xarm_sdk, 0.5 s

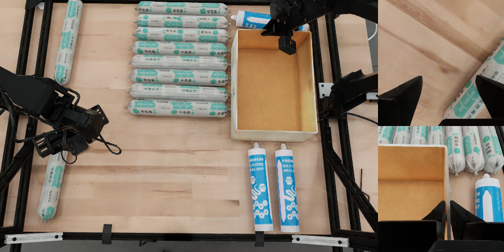R 201 -244 102, 2 63 -78, 100 -3 1, 3. L -122 261 77, -21 -3 -98, -53 84 8, 62. Camera -295 -23 915, 25 -1 -97, 1 -100 1
right.set_servo_cartesian([201.4, -243.6, 101.8, 179.5, -38.8, 88.8])
right.set_gripper_position(35)
left.set_servo_cartesian([-122.1, 260.8, 76.8, 175.1, -11.2, -146.8])
left.set_gripper_position(665)

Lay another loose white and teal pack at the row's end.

right.set_servo_cartesian([201.4, -243.6, 101.8, 179.4, -38.8, 88.8])
right.set_gripper_position(0)
left.set_servo_cartesian([-164.2, 340.8, 72.1, 178.3, -18.7, -184.3])
left.set_gripper_position(668)
